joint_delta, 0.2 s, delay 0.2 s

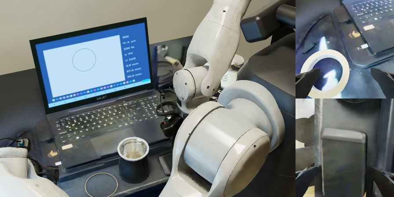R joints -157 76 127 -121 117 28 -20, 261 -36 25, 4 11 -99, 94 -33 0, 82. L joints 86 -50 -101 -94 9 40 -71, 454 321 69, 48 -43 -76, -67 -74 0, 82. Camera -260 623 922, 55 -54 -64, -70 -71 0

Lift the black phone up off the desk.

R493504495506496494499500 L500500500500500500500501
